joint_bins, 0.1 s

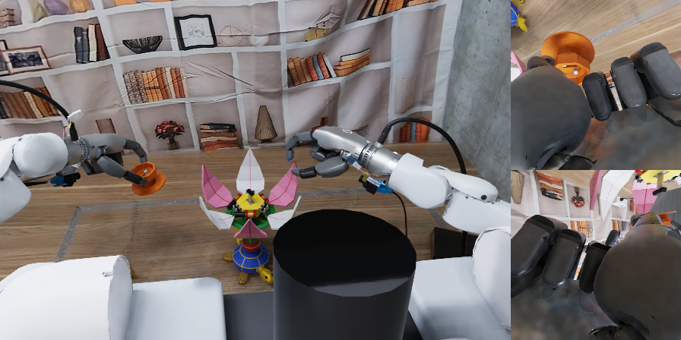R joints -55 -66 -18 -122 -8 8 -1, 510 -79 294, 20 71 -68, -90 -14 -41, 23, tips -31 -156 226, -28 -184 226, -7 -148 128, 12 -151 122, 32 -151 116. L joints 55 67 -1 -117 8 11 -35, 557 250 260, 7 -43 -90, 99 14 1, 51, tips -47 139 233, -48 202 233, -12 147 136, 10 150 133, 29 151 125. Camera -204 71 813, 80 -8 -59, -10 -99 0

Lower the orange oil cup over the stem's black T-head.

128 128 128 128 128 128 128 64 128 128 128 128 128 128 128 128 128 128 128 128 128 128 128 121 127 134 127 129 129 126 14 128 128 128 128 128 128 128 128 128 128 128 128 128 128 128
